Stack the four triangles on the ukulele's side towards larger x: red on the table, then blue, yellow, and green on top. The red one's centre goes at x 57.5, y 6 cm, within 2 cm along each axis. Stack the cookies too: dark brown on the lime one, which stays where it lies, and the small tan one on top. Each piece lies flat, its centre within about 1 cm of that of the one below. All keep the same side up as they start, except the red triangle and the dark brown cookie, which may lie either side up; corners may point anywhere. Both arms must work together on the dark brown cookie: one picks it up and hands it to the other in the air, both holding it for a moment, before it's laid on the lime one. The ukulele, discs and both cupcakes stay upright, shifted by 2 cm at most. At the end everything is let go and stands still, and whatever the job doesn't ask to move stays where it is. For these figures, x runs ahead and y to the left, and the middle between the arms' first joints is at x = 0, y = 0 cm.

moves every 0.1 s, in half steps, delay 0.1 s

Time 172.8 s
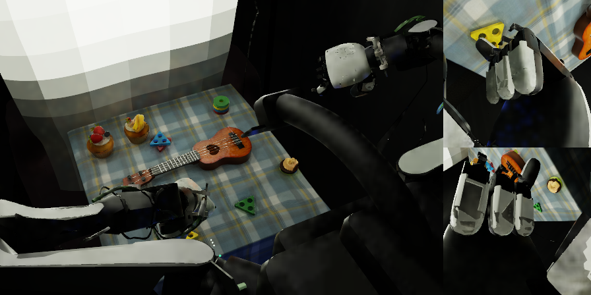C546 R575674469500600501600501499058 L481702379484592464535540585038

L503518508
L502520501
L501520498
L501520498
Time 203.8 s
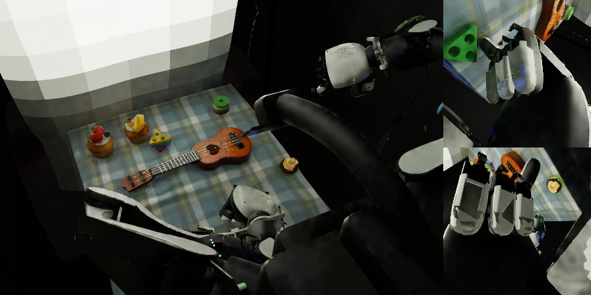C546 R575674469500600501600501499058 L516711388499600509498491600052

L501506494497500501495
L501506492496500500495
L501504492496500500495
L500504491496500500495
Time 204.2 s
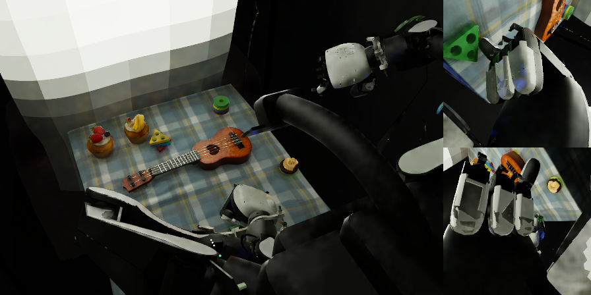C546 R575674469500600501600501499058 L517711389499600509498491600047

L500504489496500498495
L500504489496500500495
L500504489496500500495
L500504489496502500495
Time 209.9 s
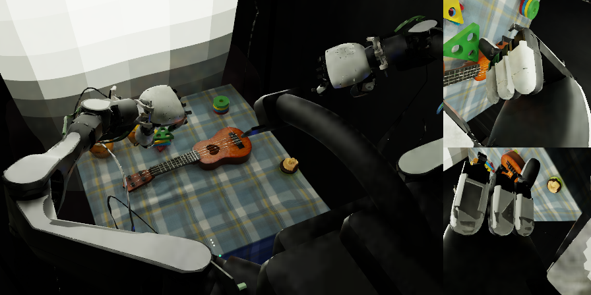C546 R575674469500600501600501499058 L467696450505600505576493564044

L493506516502504501500
L492506514502504501500
L492506512
L497504507
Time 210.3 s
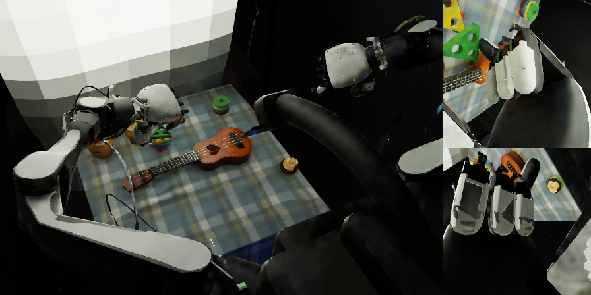C546 R575674469500600501600501499058 L465697453506600505577492563044

L500502504
L504500502
hold
hold
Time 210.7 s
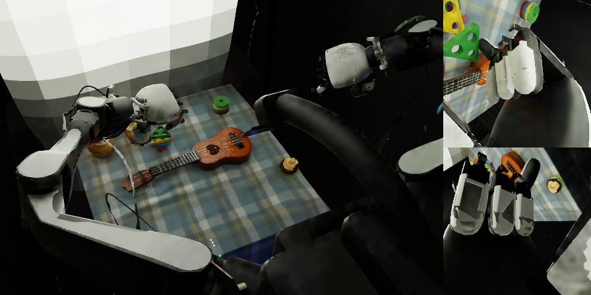C546 R575674469500600501600501499058 L465697453506600505578492563044

hold
L497508512502504505500
L492516518502506505500
L492520518502504505500
L493520515
L497516512
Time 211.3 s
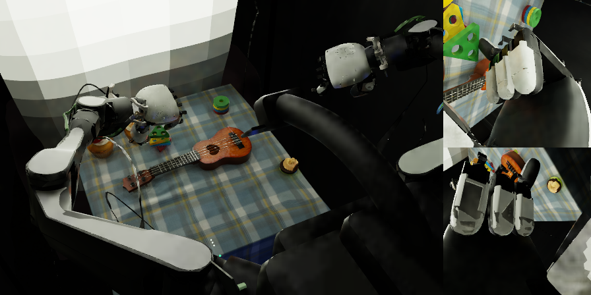C546 R575674469500600501600501499058 L463700456504600506579494561044

L497514512
L499514508
L501516503
L502512501
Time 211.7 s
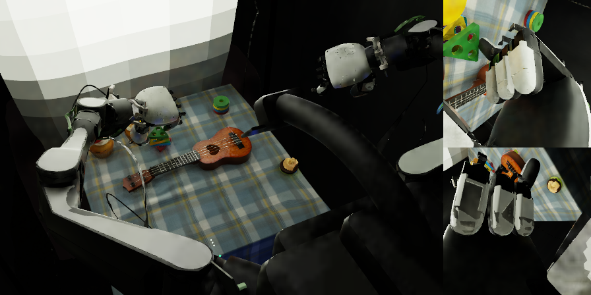C546 R575674469500600501600501499058 L463702457503600506579494560044

L502508501
L500508500
L500506500
hold
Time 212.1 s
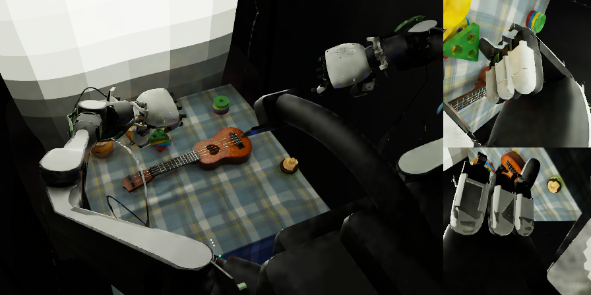C546 R575674469500600501600501499058 L463704457503600506579494560044

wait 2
L497500501
L497500503
L497502503
L497504501
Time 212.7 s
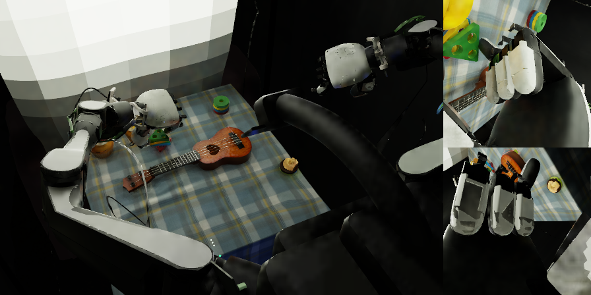C546 R575674469500600501600501499058 L463704458504600506580494560044

L499504502500500500514
L498502499500500500514
L500502500500500500508
L500502500500500500505
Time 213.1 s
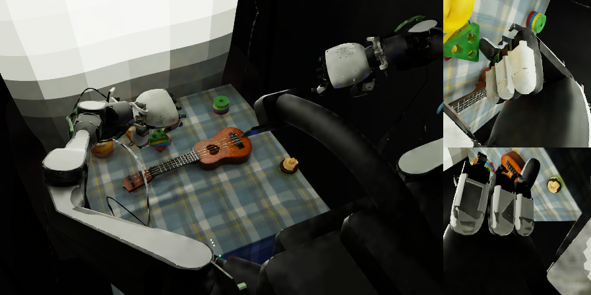C546 R575674469500600501600501499058 L463704458504600506580493560046

L498500499500500500505
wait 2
L501482498499500502507
L502464495499500502506
L507428490503500499508
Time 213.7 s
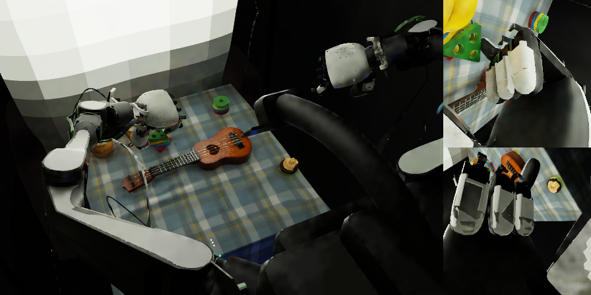C546 R575674469500600501600501499058 L463704457503600505580495560048

L503398484503500499507
L489390466503500499506
L476394455505498498505
L463424440
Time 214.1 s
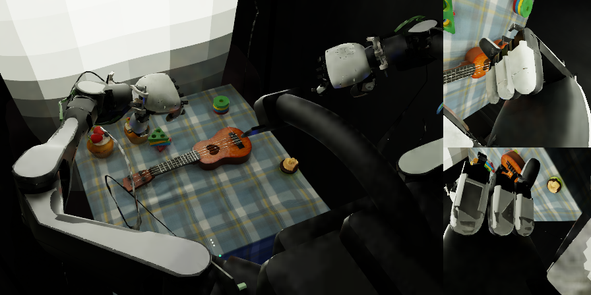C546 R575674469500600501600501499058 L465688453504600504581494559052

L455446434
L456464437
L456468437
L460470436
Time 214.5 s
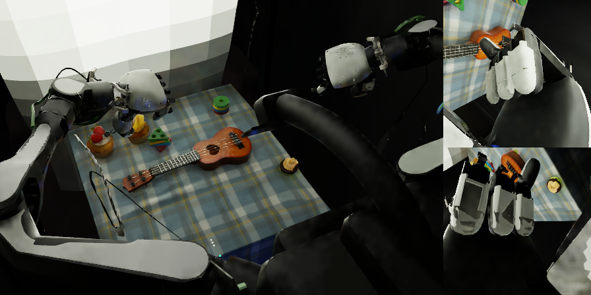C546 R575674469500600501600501499058 L458678442504600505580494560052

L463474440
L472482459
L476486465
L479486469
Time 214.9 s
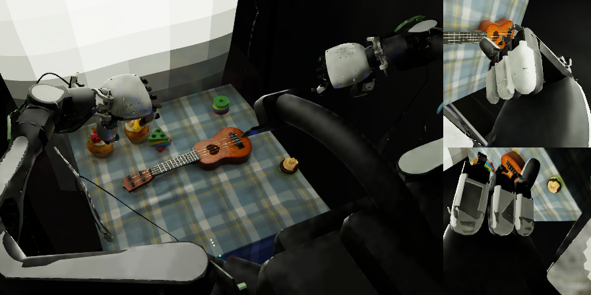C546 R575674469500600501600501499058 L453674433504600506580493560052

L485486469
L484488473
L486490478
L488492482
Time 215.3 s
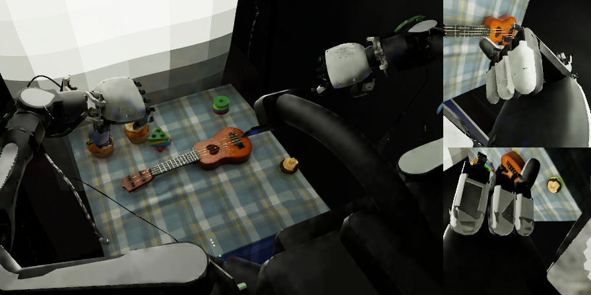C546 R575674469500600501600501499058 L451673428504600506580493560052

L491492485
L491494485
L491494485
L492494488
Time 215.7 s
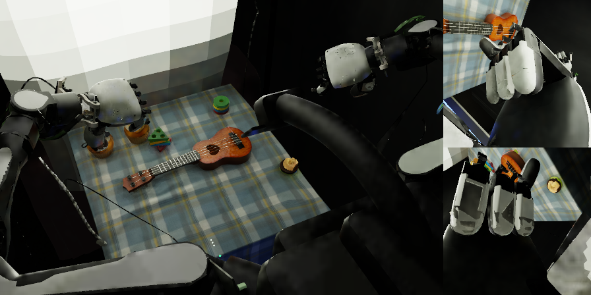C546 R575674469500600501600501499058 L449671425504600506580493560052

L495496491
L497496497
hold
hold
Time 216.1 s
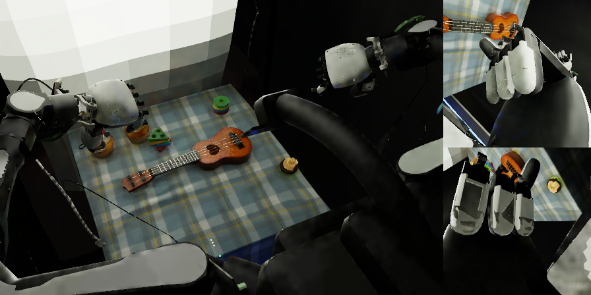C546 R575674469500600501600501499058 L448671424504600506580493560052

hold
hold
hold
hold
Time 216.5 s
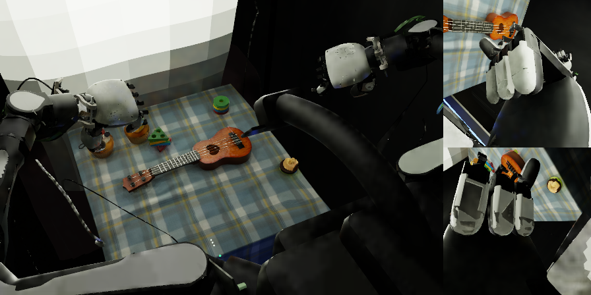C546 R575674469500600501600501499058 L448671424504600506580493560052

hold
hold
hold
hold
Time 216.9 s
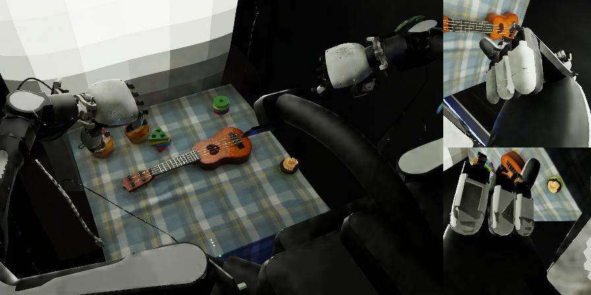C546 R575674469500600501600501499058 L448671424504600506580493560052

hold
hold
hold
hold
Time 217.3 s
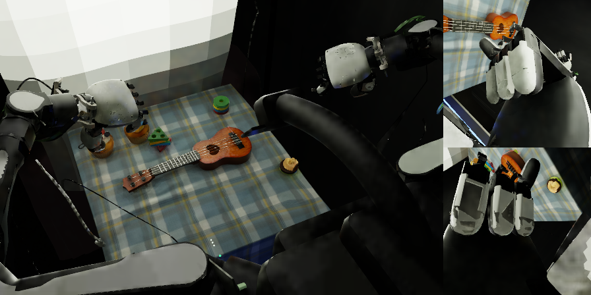C546 R575674469500600501600501499058 L448671424504600506580493560052

done
